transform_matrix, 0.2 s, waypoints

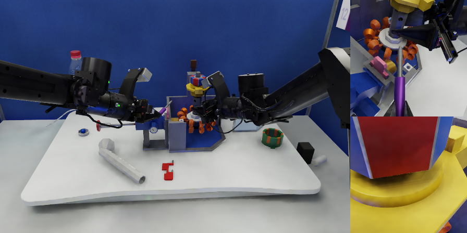R 509 -86 101, 65 71 -27, 74 -67 -1, 24. L 409 37 133, 44 -78 -45, -75 -59 30, 10. Camera -209 29 465, 88 -6 -48, -7 -100 0
right matrix: 0.182 0.741 0.647 0.509 0.193 -0.672 0.715 -0.086 0.964 -0.005 -0.266 0.101; gripper: 0.024
left matrix: 0.503 -0.747 0.435 0.409 -0.205 -0.592 -0.779 0.037 0.840 0.302 -0.451 0.133; gripper: 0.010

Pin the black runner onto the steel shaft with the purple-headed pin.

right matrix: 0.181 0.740 0.648 0.509 0.194 -0.673 0.714 -0.086 0.964 -0.004 -0.265 0.101; gripper: 0.000
left matrix: 0.645 -0.687 0.335 0.414 -0.265 -0.612 -0.745 0.021 0.717 0.392 -0.576 0.132; gripper: 0.000
